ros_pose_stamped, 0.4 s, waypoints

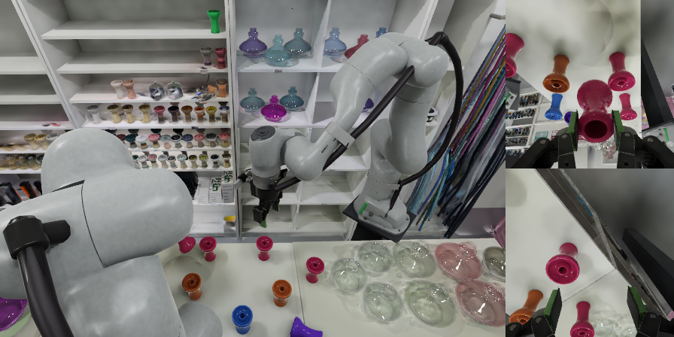R 199 -30 371, -8 -4 -100, 17 -99 2, 80. L 354 247 409, -45 -25 -86, 50 -87 -1, 43. Camera -206 473 1136, 53 -55 -65, -72 -69 0
right_pose: {position: {x: 0.1988, y: -0.0298, z: 0.3709}, orientation: {x: 0.995, y: 0.085, z: -0.041, w: 0.015}}
right_gripper: {position: 0.0796}
left_pose: {position: {x: 0.3544, y: 0.2467, z: 0.4088}, orientation: {x: 0.930, y: 0.251, z: -0.260, w: 0.063}}
left_gripper: {position: 0.0430}

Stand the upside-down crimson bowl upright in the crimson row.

right_pose: {position: {x: 0.1795, y: 0.0169, z: 0.4254}, orientation: {x: 0.977, y: 0.052, z: 0.208, w: -0.012}}
left_pose: {position: {x: 0.3391, y: 0.1907, z: 0.4620}, orientation: {x: 0.836, y: 0.168, z: -0.512, w: 0.103}}
left_gripper: {position: 0.0032}
